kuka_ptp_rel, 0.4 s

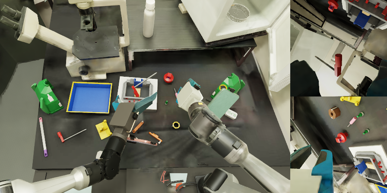R joints 41 63 -56 -40 63 -41, 341 -220 213, 69 -18 -70, -50 59 -63, 21. L joints -64 85 -36 -60 -50 -31, 343 -33 185, 89 -43 -17, 30 82 -49, 11. Camera -2 10 846, 45 -10 -89, -12 -99 5

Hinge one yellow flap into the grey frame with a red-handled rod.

R: PTP_REL {A1 -21.40, A2 4.24, A3 6.22, A4 15.76, A5 -12.99, A6 2.67}
R: GRIP(21.8)
L: GRIP(0.0)
